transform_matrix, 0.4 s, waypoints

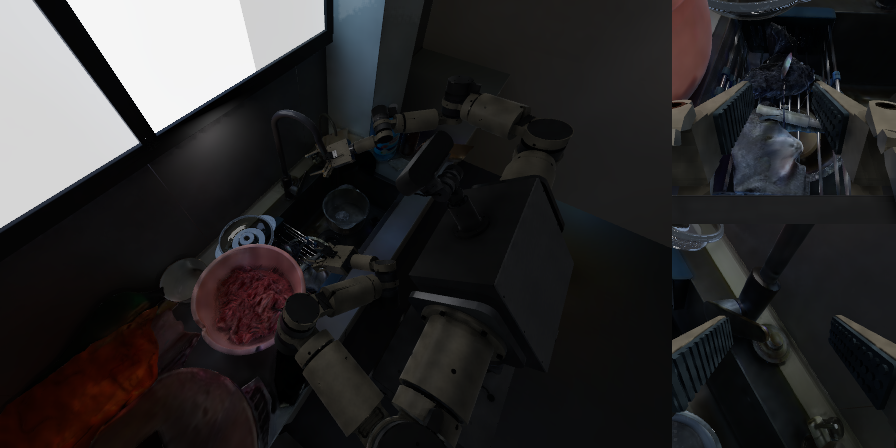R 667 -164 357, 74 47 -48, 67 -52 53, 66. L 439 110 277, 77 4 -64, 6 -100 0, 43. Camera 130 418 1132, 32 -45 -84, -82 -58 0
right matrix: -0.002 0.670 0.742 0.667 0.719 -0.515 0.467 -0.164 0.695 0.535 -0.481 0.357; gripper: 0.066
left matrix: 0.636 0.057 0.770 0.439 0.038 -0.998 0.043 0.110 0.771 0.002 -0.637 0.277; gripper: 0.043

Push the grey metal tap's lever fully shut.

right matrix: 0.000 0.670 0.742 0.656 0.719 -0.516 0.466 -0.167 0.695 0.533 -0.482 0.372; gripper: 0.064
left matrix: 0.636 0.059 0.770 0.439 0.040 -0.998 0.044 0.110 0.771 0.003 -0.637 0.277; gripper: 0.044
